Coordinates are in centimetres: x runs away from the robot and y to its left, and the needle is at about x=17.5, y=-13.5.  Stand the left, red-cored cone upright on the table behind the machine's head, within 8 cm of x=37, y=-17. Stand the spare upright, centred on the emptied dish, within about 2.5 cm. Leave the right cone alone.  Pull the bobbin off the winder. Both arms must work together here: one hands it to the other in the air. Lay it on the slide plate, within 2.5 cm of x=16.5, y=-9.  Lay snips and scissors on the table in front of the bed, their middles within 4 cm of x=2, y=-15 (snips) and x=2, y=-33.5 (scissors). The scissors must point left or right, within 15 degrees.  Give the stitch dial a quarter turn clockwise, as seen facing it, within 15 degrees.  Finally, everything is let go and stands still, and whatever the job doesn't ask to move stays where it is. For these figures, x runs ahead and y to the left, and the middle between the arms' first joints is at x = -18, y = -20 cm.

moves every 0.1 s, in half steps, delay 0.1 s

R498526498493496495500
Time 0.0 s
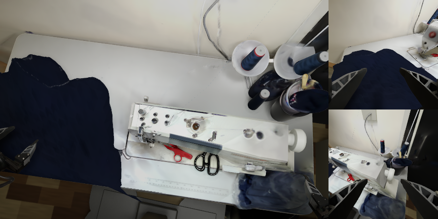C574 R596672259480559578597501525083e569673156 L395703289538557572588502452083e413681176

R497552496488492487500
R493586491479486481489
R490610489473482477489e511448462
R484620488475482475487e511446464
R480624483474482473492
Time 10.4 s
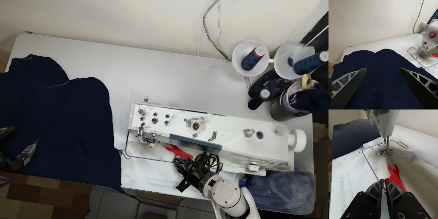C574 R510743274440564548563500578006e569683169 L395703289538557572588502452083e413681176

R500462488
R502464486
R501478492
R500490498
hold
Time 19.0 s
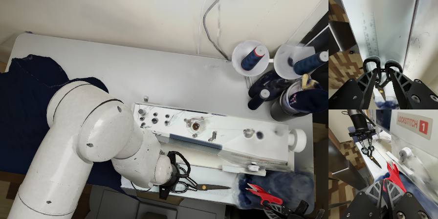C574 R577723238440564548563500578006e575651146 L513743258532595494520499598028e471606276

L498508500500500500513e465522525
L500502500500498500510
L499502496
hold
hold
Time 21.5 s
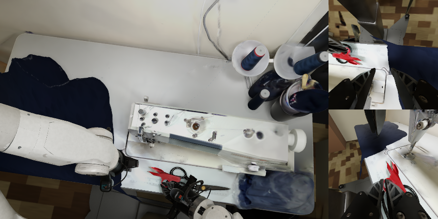C574 R496738253436565540553500585005e561676155 L464722268506600494400506497039e408598271

R417520511500494502495 L433474527477410495500e376534414
R448528505 L435474525475410493500
R476530503 L447468527473416479500
R486526502 L457462528475420467500
R496516501500500500514 L471456528478428456500
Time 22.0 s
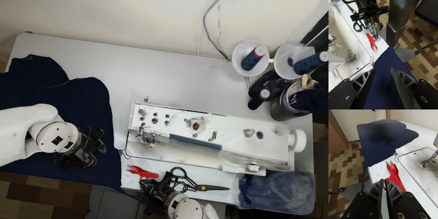C574 R480744255434565538550500587005e553684161 L448715273529594481436504423039e379606247

R498506500500500500511 L483452526481434446500e477490414
R500502500500500500507 L484446528480432440500
L470448534480428442500e512436466
L469468524485450462500
L481478513488468473500
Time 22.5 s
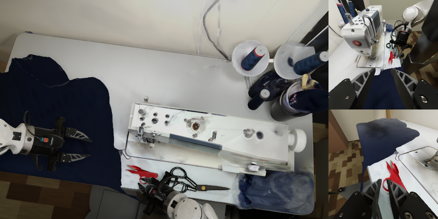C574 R480746255434565538550500587015e553684161 L444702279577564497493504400039e373605228

L491488507494484487500
L494500501
hold
hold
R515478492
R528456486500498500500
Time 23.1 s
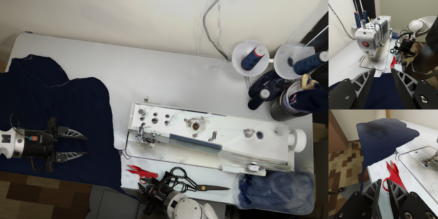C574 R481745255434565538550500587015e554684161 L442700280582557503504500400039e373604227

R543434488501490504500
R550420495503486506500
R562406510507480507511
R563394516505474509511
R568390527507476507512
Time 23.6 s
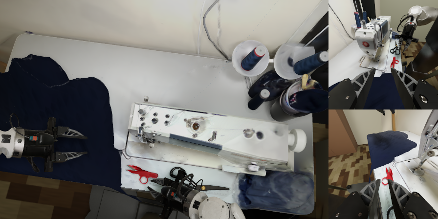C574 R491725253425559529537503593023e565679161 L442700280582557503504500400039e373604227

R566388530507478507507
R565388532506484503506
R565388536506492499500
R559388537506498497500
R558388541503504494500e567476566
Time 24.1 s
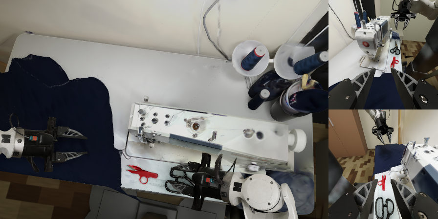C574 R507695259418554518523502597034e579679175 L442700280582557503504500400039e373604227

R562406560500508488500e586456585
R571428579499512478500
R570460600497516474500
R561488607494516471500
R546504589495514474500e549426580
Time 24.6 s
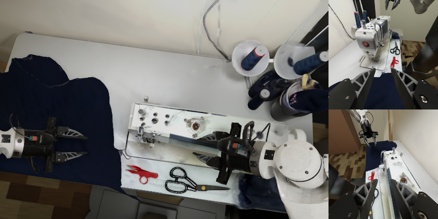C574 R523678278429567523533502595034e596670198 L442700280582557503504500400039e373604227

R535504566498510482500e534436556
R520504530497506490500
R505500507
hold
hold
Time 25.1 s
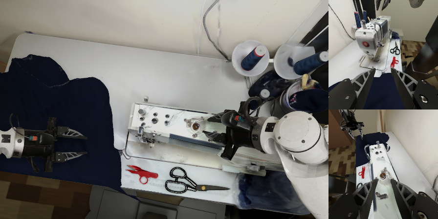C574 R529678289438574526539500592034e602660209 L442700280582557503504500400039e373604227

R488518504
R479534509
R475536507
R477530507
R479526507e497502510
R481522507e499498510
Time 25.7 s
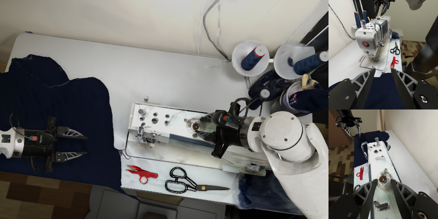C574 R524686291438574526539500592034e600664211 L442700280582557503504500400039e373604227

R492512501498498498492
R496504501500498500492
R500500502500500500484
R500500500500500500484
R500500500500500500486
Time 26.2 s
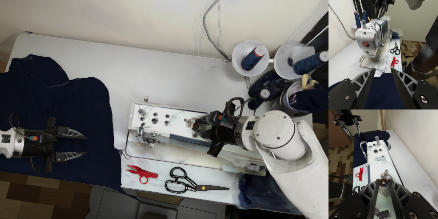C574 R522688292438575525538500592020e600663212 L442700280582557503504500400039e373604227

R500500500500500500488
R500500500500500500492
R500500500500500500492
R500490500500500500492
R500478500
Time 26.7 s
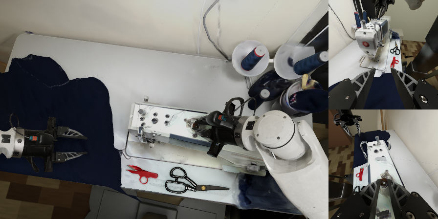C574 R522688292438575525538500592018e600663212 L442700280582557503504500400039e373604227

R500468502
R500466502
R500462502
R500460498
R500474498e511478505
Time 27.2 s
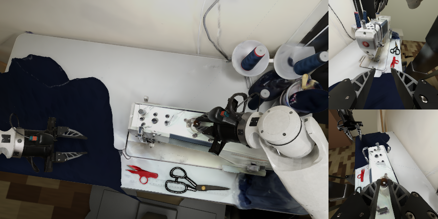C574 R522680292438575525538500592018e600661215 L442700280582557503504500400039e373604227

R500490500e508482499
hold
hold
hold
hold
R486486504488506514490 L510480511504498487500
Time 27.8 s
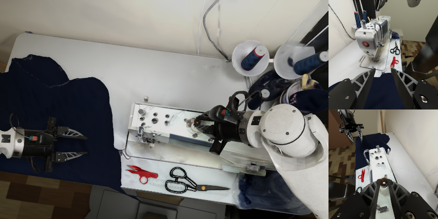C574 R522678292438575525538500592018e602658216 L442700280582557503504500400039e373604227

R473472510477510527490 L517462520509494475500
R462458521465516541490 L527442533513492458500
R449448525453522553490 L536426540515490446500
R443452530447524557490 L540424545516490441500
R439456530444524562490 L546426544516490441500
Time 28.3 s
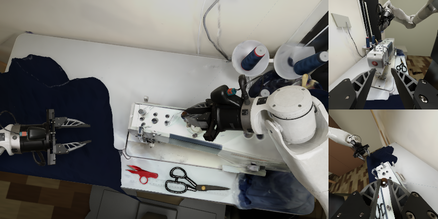C574 R512668295418554516542541581018e602654220 L449685288596523513511508401039e371613227

R437470527444524564490 L557428547516490441500
R441484524448524561490 L567430548518490441500
R440488522449522559490e481536496 L577436548518490441500
R440488522447520559490e481534496 L581442550516490441500
R438496518447520557490 L566454540512492454500
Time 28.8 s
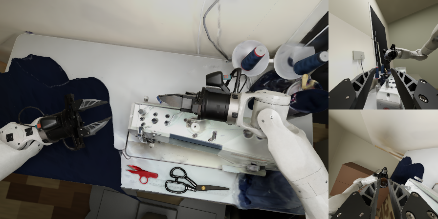C574 R496658303402507521515590540018e596664223 L467668300592467521526513404039e371642230

R438496518449520557490 L548468530508494469500
R451496509460514546490 L522484517506496485500e531566492
R462498505472510534490 L505494507e516538482
R480498501486504518490 L497500504
R491500495495500505490
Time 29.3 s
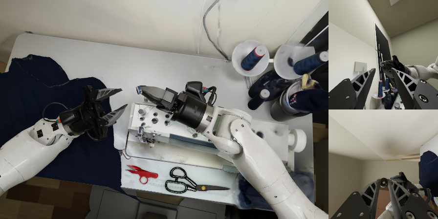C574 R484657308410479538480598506018e589675221 L475662305583449521532513406039e379663231

hold
hold
hold
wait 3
L517492504
L532482510
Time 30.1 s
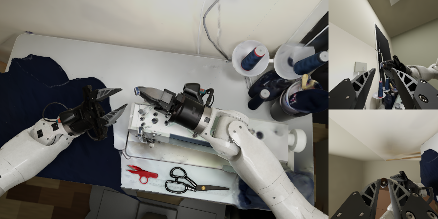C574 R483657307410478538478598505018e588675221 L476662305583449522532513406039e379664231

L533476508
L531480506e520530495
L527484505e519532493
L519486506
L510492503498500498492
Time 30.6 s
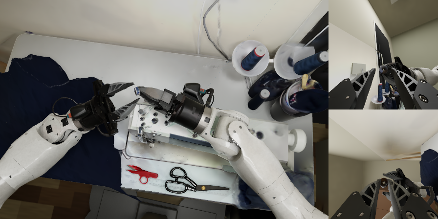C574 R483657307410478538478598505018e588675221 L484657307583449522532513406039e383670231

L502496500498500498492
L500500500500500500484
L500500500500500502484
L500500500500500500484
L500500498500502500487
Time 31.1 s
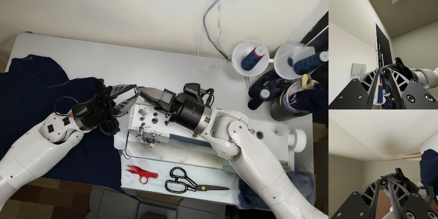C574 R483657307410478538478598505018e588675221 L485656307583449522533512406019e384670232

L500500498500502500488
L502502500500500500492
L502502500500500500492
L500502500500500500492
hold
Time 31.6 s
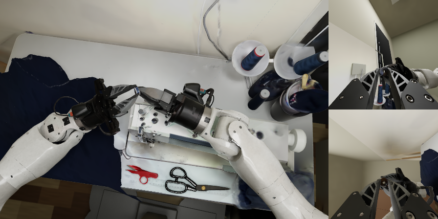C574 R483657307410478538478598505018e588675221 L484656307583449522532512406019e384670232

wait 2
R502500500500500500522
R502500500500500500522
R525506491502500500515 L479512497
R550512479 L457526492
R575516488504496483500 L443546493494498517490
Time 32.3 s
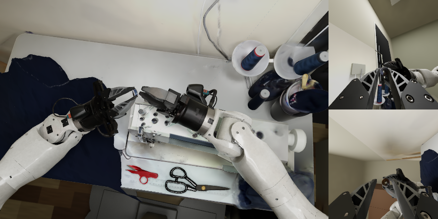C574 R487657306410478538478597505039e591673219 L482658306583448521532512406019e382668231

R589512500508492467500 L441556494490498532490e459444465
R607502530517490445500 L445560493484500547490e452418472
R613498546521486431500 L447570495479502555490
R618488557525486428500 L449568495482502559490
R617490557525486428500 L453574492480500559490
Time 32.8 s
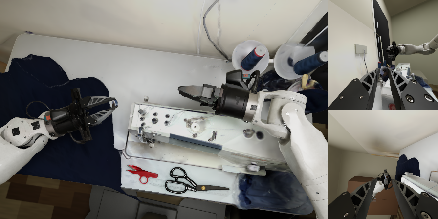C574 R512661310405516527521596516039e601656220 L467675305596487526527511404019e372648226

R615500559523486430500 L464584487480500559490
R635518563521484418500e507270554 L472594484478502559490
R665526575526484408507e481274555 L481604478477502557490
R697530589529484397507e465308555 L489608479481500555490
R719532596530484391508e455342554 L499610476481500553490
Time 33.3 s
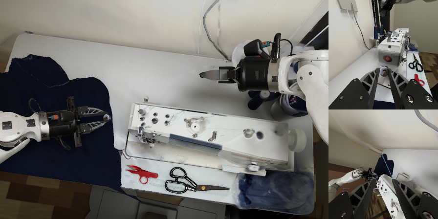C574 R528665321417553520556574536044e602628233 L457702301586545522522505403019e370629230

R712522595529488397505e450382549 L503610477483500551490
R673520584523488414508e449424545 L525598491490500534490
R622520567518490435506 L545592502494500519490e546642498
R581526546512492454505 L541572507495500509490e545602504
R557518533508494467500 L536548511
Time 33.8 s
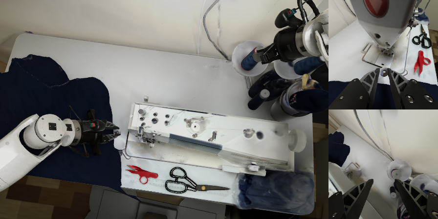C574 R569672341469591529583510555055e592607245 L462731297565574514521500402019e375657226

R530510516504498483500 L515524510
R508504503 L503506504
L497498504
L499498504
L499498504
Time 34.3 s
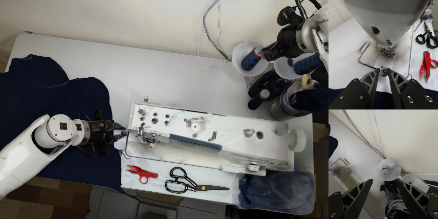C574 R574674344478592531583500556057e590607247 L465736298565575514521500402019e379665228

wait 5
R500522512 L515516504
R497544525 L531532508
R491552523498498498493 L535536503
R488548520498498498493 L527532505
R488542516500500500490 L521526503
R488540514500500500493 L518520502
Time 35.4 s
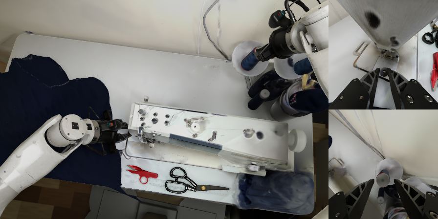C574 R573684349479593531582500557049e587611252 L472743300565575514521500402019e384671229

R491522509500500500482 L510510503500500498514
R495506505500500502482 L506504499500500498514
R496484503502500502482 L504502497500500500510
R496472501500498500482 L504502497
R496462503500498500491e492474499 L504500497
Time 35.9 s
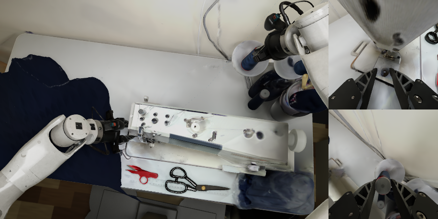C574 R572687349479593530583500556033e586613254 L473745300565575514521500402031e386673230

R499460504502500500491 L504500497
R501460504502500500491 L504500497
R498462502
R500476502
R498490502
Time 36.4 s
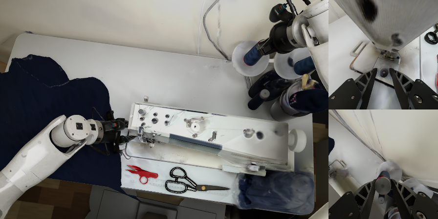C574 R572679350479593531583500557033e585608253 L473745300565575514521500402031e386673230

hold
hold
R467498498500504498490 L486482498
R439498494500508498490 L473464493
R394496492500508502490 L457448494
R373496489500512502490 L452440488
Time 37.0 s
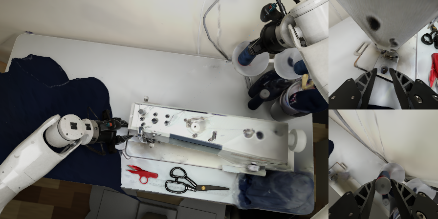C574 R564678349482593532586499552033e584608253 L470739299565574514521500402031e382668229

R359516486501512504490 L440426488
R363534488500510502490 L435418484
R378564490498510500490 L446432489
R386580495500510500490e449516541 L462452491e475424493
R400594493500510500490e443522542 L481478494e489464493
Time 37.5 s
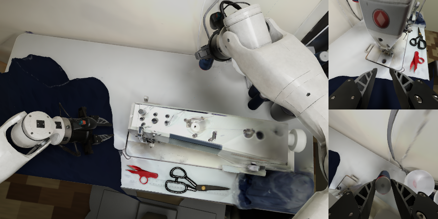C574 R532687348485593535592500539033e578612259 L455721296565574514521500402031e371648225

R410600494498508498490 L494496497
R415602495498508498490
R413600497498510500490
R441582496498508500490
R469566496
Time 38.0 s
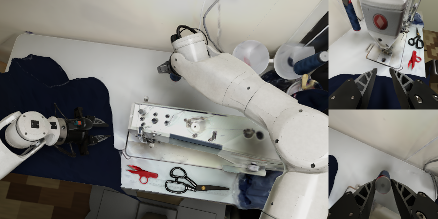C574 R509711347489593536595500531033e564621269 L454720295565574514521500402031e370644225

R492548501
R494538499
R498520500500500500523
R498508500500500500523e502514500
R498502502500500502515e504510499
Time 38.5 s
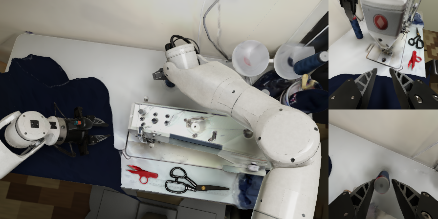C574 R507721347490593536595499530046e559627271 L454720296565575514521500402031e370644225

hold
hold
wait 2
R501476492
R504452481
R525438476502508500500
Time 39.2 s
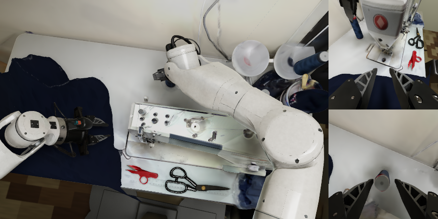C574 R507718345489593535595500530054e562627270 L454720296565575514521500402031e370644225

R545442472502516500500
R579462469500530500500
R603482468500542500500e577506458
R617492466500548500500e578518451
R610496463498548502500
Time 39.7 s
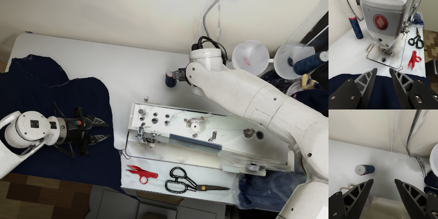C574 R527709338500593538600499503054e578622262 L454720296565575514521500402031e370644225

R612492465500546500500
R615490467500546500500
R616494464500546500500e555518444
R619494466500548500500e549524445
R611494467500548502500
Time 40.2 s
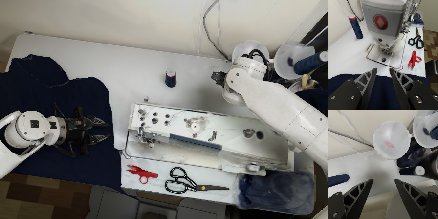C574 R559707330516593534591499459054e593624249 L454720296565575514521500402031e370644225

R609492467500546502500
R585494475500534500500
R564494483500526500500
R531496492500514500500
R512496498
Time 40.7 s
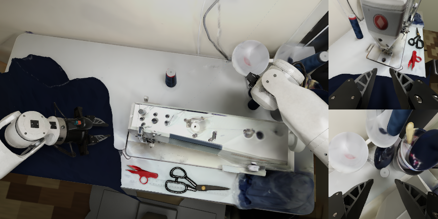C574 R581706323526593527573499432054e599626240 L454720296565575514521500402031e370644225

hold
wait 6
R505522509
R512544517
R516556512498500500496
R515554508
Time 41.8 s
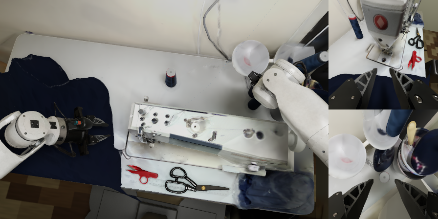C574 R583710326526593528572500431054e599627241 L454720296565575514521500402031e370644225

R513548508498500500491
R511546507498500500492
R508528503498500498482
R504514497498498498482
R502506498500498500482e501510496
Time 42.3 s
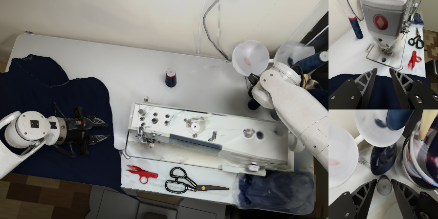C574 R585719328526593527572500431034e597631243 L454720296565575514521500402031e370644225

R501506496500500500482
R499506496498500500491
R499506496498500500491
R499492496498500500491
R499480494
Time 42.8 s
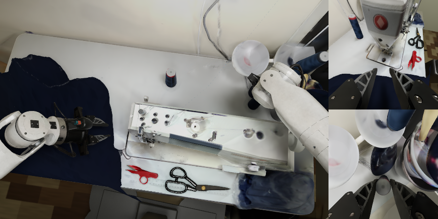C574 R585719328526593527573500431031e597631243 L454720296565575514521500402031e370644225

R498466498
R494458503
R490456503
R490458501
R494472503
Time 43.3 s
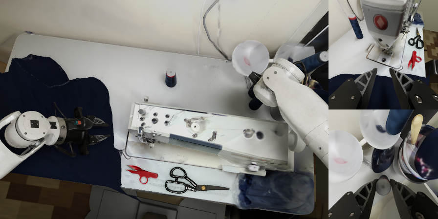C574 R584712326526593526573499431031e598629242 L454720296565575514521500402031e370644225

R499486504
R503494504
R503494504
R501494504
R501494504
R502496502
R502498502
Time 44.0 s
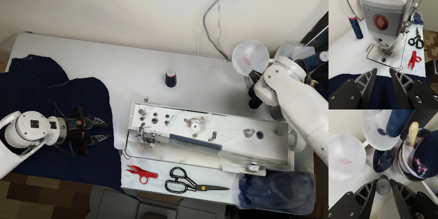C574 R583710326526593526573500431031e598628241 L454720296565575514521500402031e370644225

hold
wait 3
R496472501500496500490
R494444503500494500490
R491404509504490501490
R489382508502488500490
